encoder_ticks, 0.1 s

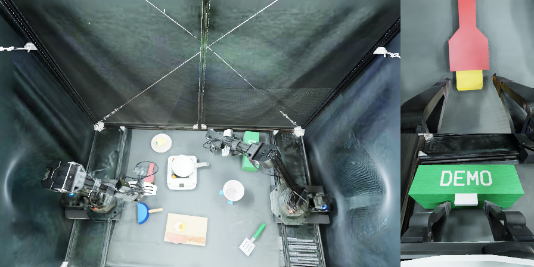R joints -37 44 -15 -24 107 -27, 286 -231 64, -8 -79 -61, -99 11 0, 58. L joints -3 -8 64 46 40 -125, 85 268 21, 46 -8 -89, -12 -99 3, 53. Camera -206 16 1263, 43 -2 -90, 2 -100 3
1632,2548,1874,1771,3268,1735,58,2009,1961,2776,2570,2505,625,53

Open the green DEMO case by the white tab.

1619,2525,1899,1771,3256,1740,58,2006,1986,2783,2596,2492,598,52
